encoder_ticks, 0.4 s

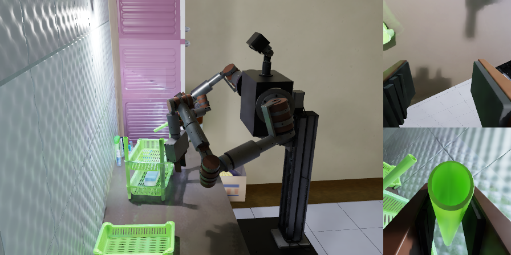R joints -40 76 23 -120 -19 58 11, 430 44 363, 70 72 6, 41 -46 79, 18. L joints 17 57 -41 -98 -88 121 -47, 420 351 257, -13 -4 -99, -46 -88 10, 41. Camera 528 1773 958, -10 -93 -34, -99 11 0
1597,2909,2306,683,1828,2711,2172,18,2245,2700,1577,928,1047,3429,1517,41

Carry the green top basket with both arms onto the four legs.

1617,2925,2506,687,2039,2967,2225,0,2360,2536,1616,845,1188,3298,1989,42
